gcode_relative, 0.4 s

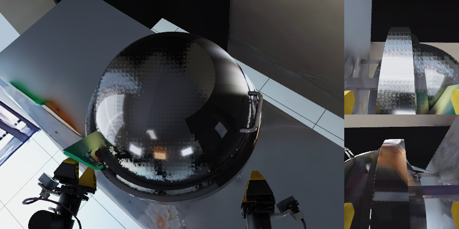R 482 80 212, 91 41 -2, -2 -1 -100, 93. L 338 522 236, 97 23 -2, 2 2 100, 93. Camera 276 107 995, 35 29 -89, 41 -90 -13

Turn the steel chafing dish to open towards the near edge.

T1 G91 G1 X-1.1 Y27.8 Z1.9 A0.0 B0.1 C2.3 S93.0
T2 G91 G1 X18.9 Y-23.9 Z1.0 A0.0 B0.0 C-3.9 S93.0
